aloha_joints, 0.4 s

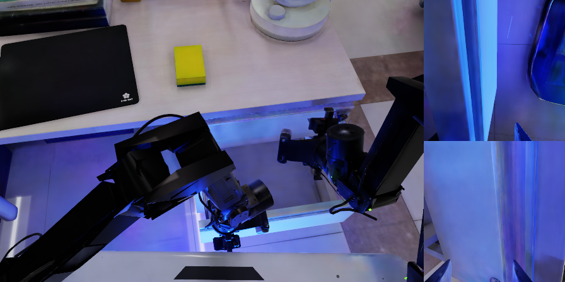R joints 17 124 25 69 8 -79, 377 -206 -47, 84 13 -53, 53 -2 84, 45. L joints -61 148 71 -13 -8 20, 190 -3 -204, 10 5 -99, -98 -16 -11, 46. Camera -35 18 616, 50 1 -87, 1 -100 0
[-1.070, 2.575, 1.244, -0.224, -0.143, 0.354, 0.53, 0.299, 2.172, 0.437, 1.202, 0.145, -1.372, 0.52]

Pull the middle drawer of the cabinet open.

[-1.118, 2.560, 1.229, -0.246, -0.048, 0.313, 0.51, 0.310, 2.198, 0.462, 1.190, 0.152, -1.434, 0.51]
